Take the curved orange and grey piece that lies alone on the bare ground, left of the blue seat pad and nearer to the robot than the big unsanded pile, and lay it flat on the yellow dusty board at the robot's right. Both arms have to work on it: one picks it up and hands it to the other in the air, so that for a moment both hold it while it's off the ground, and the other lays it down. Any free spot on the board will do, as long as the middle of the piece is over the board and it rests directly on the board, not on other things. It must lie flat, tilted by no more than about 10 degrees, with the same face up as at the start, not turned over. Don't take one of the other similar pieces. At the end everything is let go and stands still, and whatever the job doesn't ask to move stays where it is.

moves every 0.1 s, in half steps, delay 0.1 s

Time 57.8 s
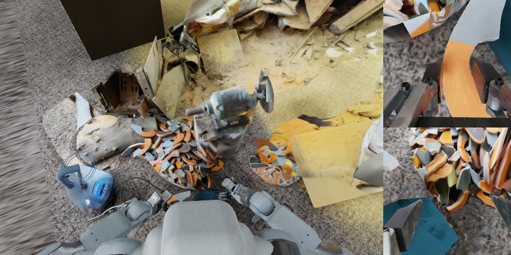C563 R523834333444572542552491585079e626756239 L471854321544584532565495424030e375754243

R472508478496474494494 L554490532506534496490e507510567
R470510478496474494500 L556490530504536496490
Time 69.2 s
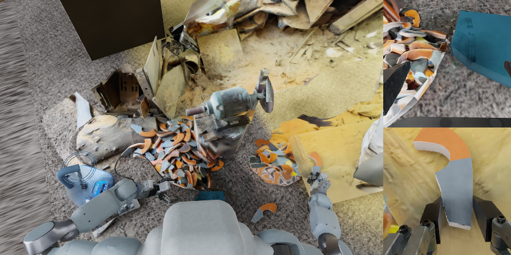C563 R671873361531565569591501458034e620765246 L477835327572568516522500403101e369742256

hold
R500504500
R500506500
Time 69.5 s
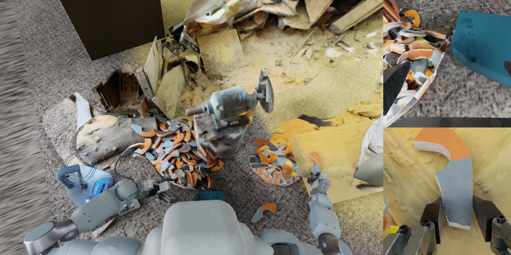C563 R671873361531565569591501458034e620765246 L477835327572568516522500403101e369742256

R500500500
R500500500
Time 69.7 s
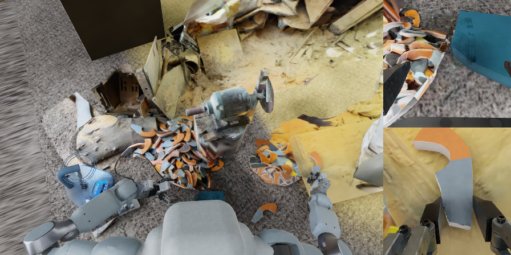C563 R671873361532565569591501458034e619765246 L477835327572568516522500403101e369742256

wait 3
R500500500500500500526
R500500500500500500526
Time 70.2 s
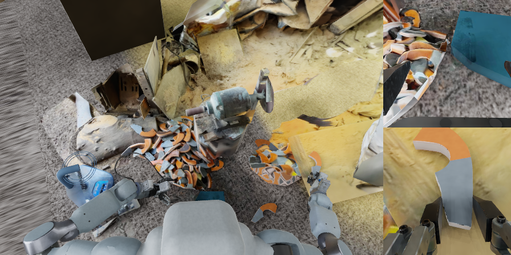C563 R671873361531565569591501458035e619765246 L477835327572568516522500403101e369742256

R500500500500500500523
R500500500500500500508
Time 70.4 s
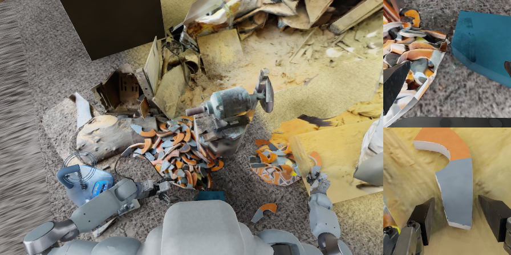C563 R671873361531565569591501458058e619765246 L477835327572568516522500403101e369742256

hold
hold
